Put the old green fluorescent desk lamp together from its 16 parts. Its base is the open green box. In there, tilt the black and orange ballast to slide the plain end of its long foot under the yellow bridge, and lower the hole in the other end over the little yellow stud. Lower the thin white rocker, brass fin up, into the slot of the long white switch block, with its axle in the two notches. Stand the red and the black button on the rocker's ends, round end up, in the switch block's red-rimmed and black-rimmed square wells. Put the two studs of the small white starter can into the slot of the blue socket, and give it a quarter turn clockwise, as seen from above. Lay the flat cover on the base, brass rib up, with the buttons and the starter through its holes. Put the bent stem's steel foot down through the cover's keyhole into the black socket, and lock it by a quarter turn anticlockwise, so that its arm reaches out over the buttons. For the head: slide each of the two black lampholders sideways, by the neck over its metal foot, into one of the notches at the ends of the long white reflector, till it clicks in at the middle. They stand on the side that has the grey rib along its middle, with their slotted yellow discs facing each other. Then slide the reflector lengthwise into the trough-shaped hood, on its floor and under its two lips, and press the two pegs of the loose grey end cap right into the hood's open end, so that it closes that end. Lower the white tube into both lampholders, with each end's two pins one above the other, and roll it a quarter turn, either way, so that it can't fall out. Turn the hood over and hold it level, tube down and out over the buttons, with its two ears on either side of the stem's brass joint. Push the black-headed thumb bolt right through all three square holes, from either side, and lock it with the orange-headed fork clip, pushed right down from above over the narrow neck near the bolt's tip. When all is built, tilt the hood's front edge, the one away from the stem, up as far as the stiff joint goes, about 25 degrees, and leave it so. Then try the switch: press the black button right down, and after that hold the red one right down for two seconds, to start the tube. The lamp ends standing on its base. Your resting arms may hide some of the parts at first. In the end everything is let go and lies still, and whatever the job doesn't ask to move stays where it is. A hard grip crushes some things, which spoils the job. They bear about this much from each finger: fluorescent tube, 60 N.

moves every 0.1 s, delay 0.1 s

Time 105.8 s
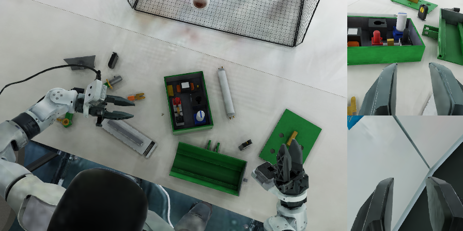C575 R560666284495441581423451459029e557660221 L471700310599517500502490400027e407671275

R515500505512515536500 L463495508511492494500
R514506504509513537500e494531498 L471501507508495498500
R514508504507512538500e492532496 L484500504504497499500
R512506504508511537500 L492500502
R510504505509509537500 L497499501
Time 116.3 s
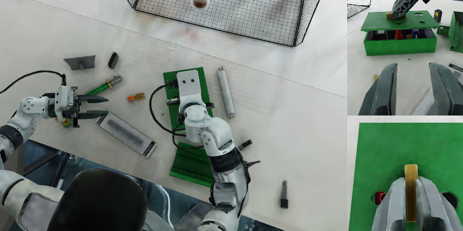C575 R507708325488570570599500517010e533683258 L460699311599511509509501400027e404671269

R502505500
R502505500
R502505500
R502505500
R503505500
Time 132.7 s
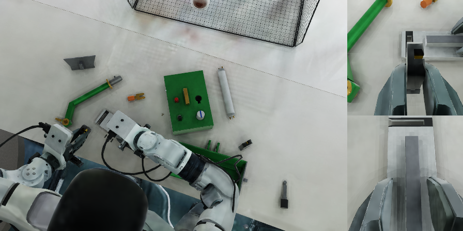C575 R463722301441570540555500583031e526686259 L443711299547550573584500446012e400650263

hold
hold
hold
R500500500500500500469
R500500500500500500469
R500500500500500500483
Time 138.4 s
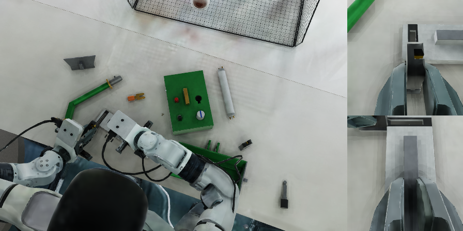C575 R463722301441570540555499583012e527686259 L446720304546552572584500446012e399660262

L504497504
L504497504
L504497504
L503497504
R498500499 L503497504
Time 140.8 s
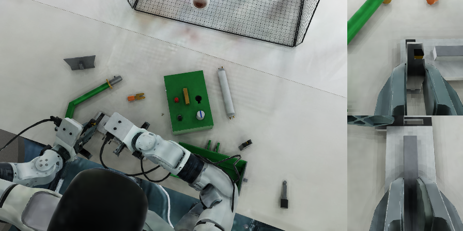C575 R460721299437569537552502585012e526686259 L446718305547548574584501446012e398660262

R509502508502504497490 L496504490
R509502508502504497490 L497505491
R509503507501504497490 L498506491497501501490
R509503507501503497490 L498506491497501501490
R508502506501503498490 L498506491497501501490
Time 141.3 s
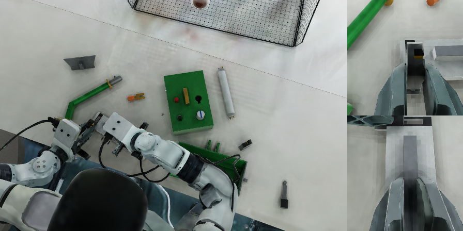C575 R460721299437568537552502585012e526686259 L445718305547548574584502445012e398659261

R507501505501502498490 L498506491497501501490
R507501506502503498490 L498506492497501501490
R507501507502503498490 L498505494497501502490
R508501508502503498490 L499505495
R508501508502503498490 L499505495
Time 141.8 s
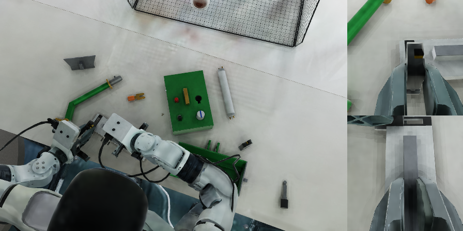C575 R460721298437569535551503586011e526686259 L445718304548548574584501445012e398659261

R508501508502503498490 L499505496
R508501509503504498490 L499504497
R508501509503504498490 L499503497
R508500509503504498490 L499503498
R508500509503504498490 L500502499
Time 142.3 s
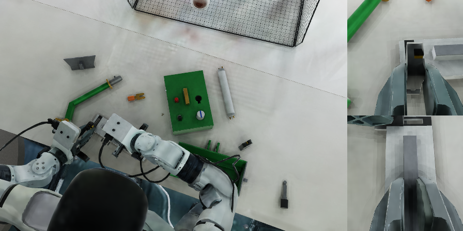C575 R460722298437569535551504586011e526687259 L445718303548549573583501445012e398659261

R508500509503504498490 L500502499
R508500510503504497490 L499502499
R508500510503504497490 L499502499
R508500510503504498490
R508500510503504498490
R508499510503504498490
R508500510503504498490 L499501498
R508499510503504498490 L498501497500499500490
R508499510503504498490 L498501496
R508499510504504498490 L497502496500498500490
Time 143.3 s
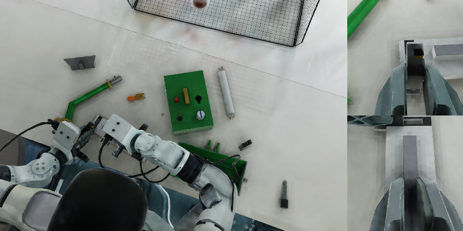C575 R459722297437570534550504586011e526687259 L445719303547549573584501445012e398659261

R508499511504504498490 L497502496
R509499512504504498490 L497502496500498500490
R509499513504504498490 L496502495
R509499513504505498490 L496502495500498500490
R510499514505505498490 L496502495
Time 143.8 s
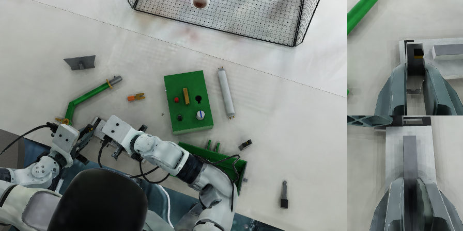C575 R459722296436570532549505587012e526687259 L444719301546549574585501447012e398659260

R511499515505506497490 L496502495500498500490
R511499516505506497490 L496503495499498501490
R512499516505506497490 L496503495499498501490
R512499517505506497490 L496503495
R512498517505506497490 L497503496
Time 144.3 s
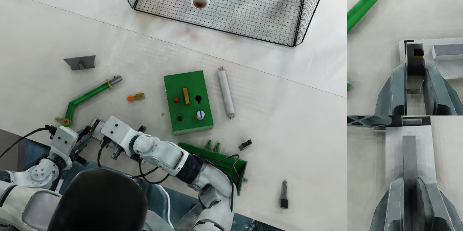C575 R458722296435570531548506587012e525687259 L444719300545548575586501449012e398660260

R513499517505507497490 L497503497
R513499517505507497490 L497503497
R513499518505507497490 L497503498
R513499518505507497490 L498503499
R513499517505507497490 L498503499
R513499518505507497490 L498503500
R513498517505506497490 L498503501
R513498517505506497490 L498503501
R512498517505506497490 L499503501
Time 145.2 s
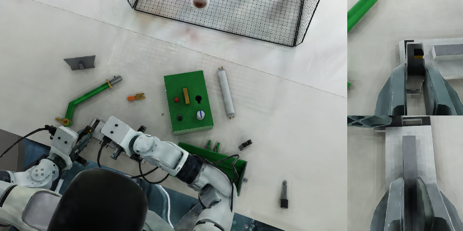C575 R459722296436570531549506587012e525687259 L444719301545548575586500449012e398660260

R512498517505506497490 L499502501
R512498517505506497490 L499502500
R512498516505506498490 L500502500
R512498516505506498490 L500502500
R511498516505506498490 L501502500
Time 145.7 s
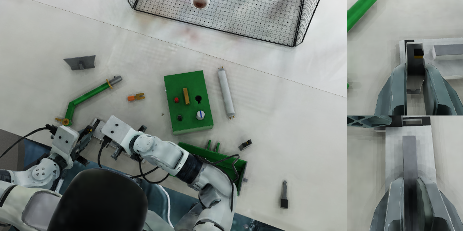C575 R459722296436570532549505587012e526686259 L444719301544549575586501449012e398660260

R511498516505506498490 L500502500
R511498516505506498490 L499501501
R507497511504504499490 L499500502
R497498498 L496498506501497500490
R495498497 L496497507502497500490
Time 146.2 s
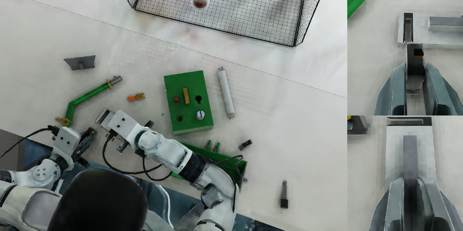C575 R464722302441570540556499583012e527686259 L445720300546551573585499447012e398660260

R495498497 L496497508502497500490
R496499497 L497496507502498501490
R496499497 L498496507502498501490
R497499498 L499496507502498501490
R498499499 L499496507503497500490
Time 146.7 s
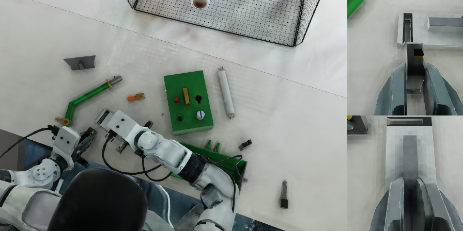C575 R463722301441570540556499583012e527686259 L445720299546552572585499447012e398660260

R498499499 L498496508503497500490
R498499499 L498495509503497500490
L497495509503498501490
L497495509503498501490
L497496509503498501490
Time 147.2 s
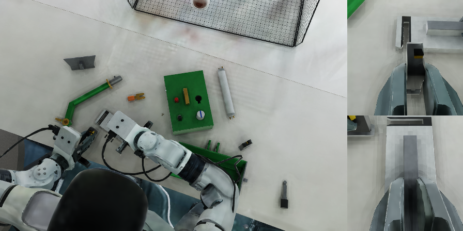C575 R463722301441570540555499583012e526686259 L445720300546551573585499447012e398660260

L498497509503497500490
L498497510502497500490
L498499508
L498500507
L499500506
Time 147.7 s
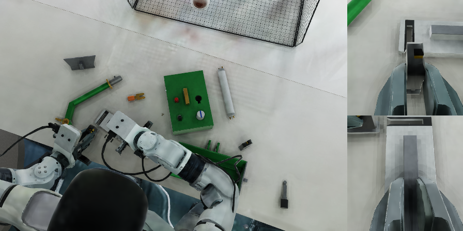C575 R463722301441570540555499583012e526686259 L446719301545551573586499448012e398660261

L498499506
L498499506
L497498506
L497498506
L498499504
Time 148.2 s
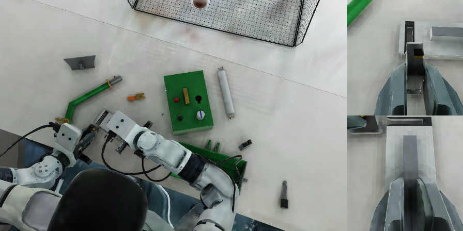C575 R463722301441570540555499583012e526686259 L446719302545551574586499449012e398660261

L499499503
hold
hold
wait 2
L499500498501501500490
L498500497501502500490
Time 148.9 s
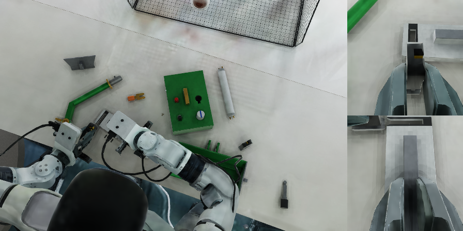C575 R463722301441570540555499583012e526686259 L445719303544550575586500449012e398660261

L498499495501503500490
L498499494500504501490
L498500495500503501490
L499501496
L500501497
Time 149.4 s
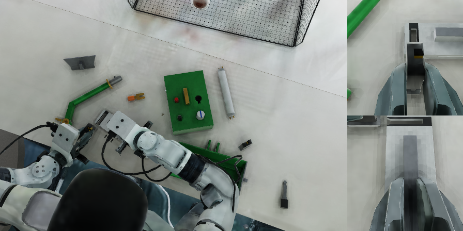C575 R463722301441570540555499583012e526686259 L444718302546549574585502447012e398659261

L500502496
L500502497
L500501497
L500501498
hold
hold
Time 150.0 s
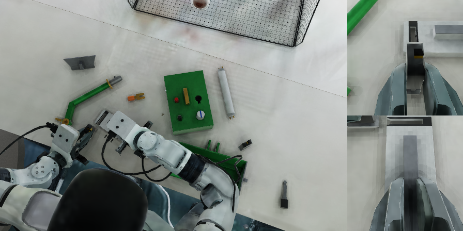C575 R463722301441570540555499583012e526686259 L444719301546549574584501446012e398659261

hold
L501500500
L501501501
L502501501
L502501502
L502501503
L502500504
L501500505
L501499505
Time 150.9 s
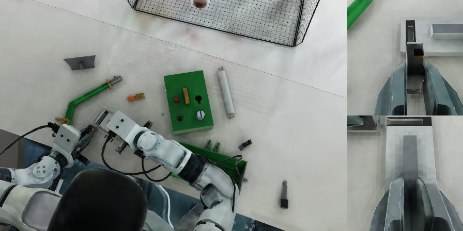C575 R463722301441570540555499583012e526686259 L445720302546550573584501446012e398660261

L501499505
L501499505
L502499504
L502499504
L503499503
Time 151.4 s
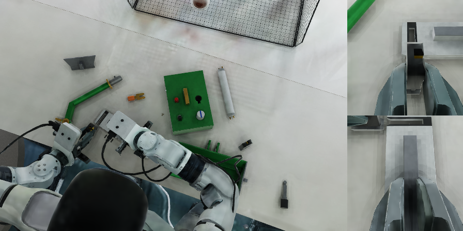C575 R463722301441570540555499583012e526686259 L445720303546550573584501446012e398660261

L503499503
L504499503
L504498503
L503498503
L501497504
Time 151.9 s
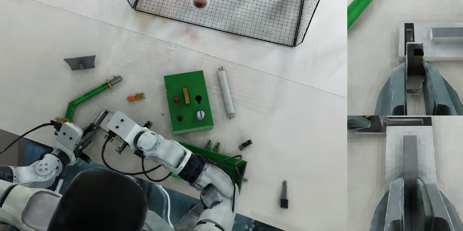C575 R463722301441570540555499583012e526686259 L446720303547550573584501445012e398660261

L501497505
L501496505
L501496505
L500497504
L502497504
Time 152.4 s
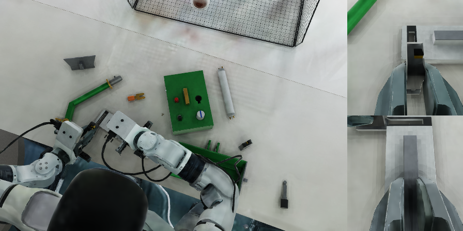C575 R463722301441570540555499583012e526686259 L446719304546550573584501446012e398660261

L502496503
L503496502
L504497502
L503497503
L502496504
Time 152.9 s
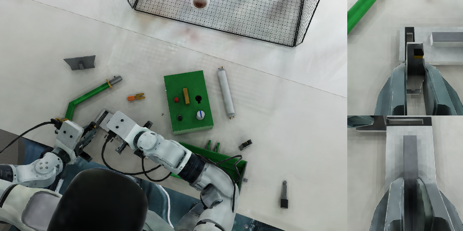C575 R463722301441570540555499583012e526686259 L447719304546550573584501446012e398660261

L502496504
L502495505
L502496505
L502497505
L503498506
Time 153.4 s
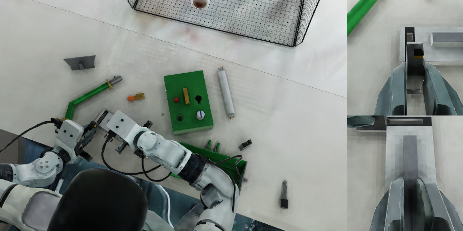C575 R463722301441570540555499583012e526686259 L447719304546551573584501446012e398660262

L503498506
L502499505
L502499505
L502499504
L501498503
